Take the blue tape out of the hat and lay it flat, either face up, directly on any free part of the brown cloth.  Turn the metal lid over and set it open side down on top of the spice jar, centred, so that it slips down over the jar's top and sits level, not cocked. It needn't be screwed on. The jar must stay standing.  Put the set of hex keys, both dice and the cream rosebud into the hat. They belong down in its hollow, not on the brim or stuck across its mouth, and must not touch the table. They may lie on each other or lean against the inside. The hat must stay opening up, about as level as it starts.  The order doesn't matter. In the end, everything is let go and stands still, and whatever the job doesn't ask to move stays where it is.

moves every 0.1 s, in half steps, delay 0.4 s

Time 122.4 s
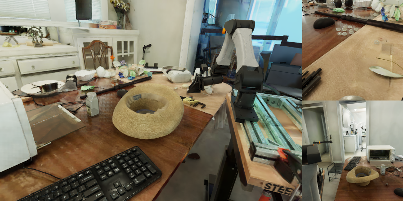C524 R560591494406530516517500599041

R503504503
R503504503
R503504503
R503504503
R503504503
R503504503
R503504503501500496533
R503504503501500496533
R503504503501500496532
R490480499505498510510
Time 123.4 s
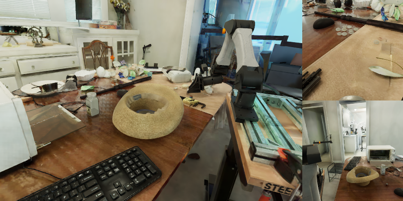C524 R560591494406530516517500599041

R487476502505496513500
R487476496502496513500
R487476493501496514500
R487476496502496513500
R514482491495504506500
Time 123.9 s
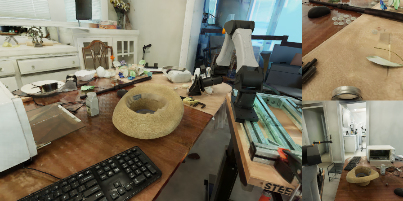C524 R563595495409538518519499598074

R543488485488510495500
R555480493486514479500
R553466508490512464500
R535454518492508449500
R524446524495504444500
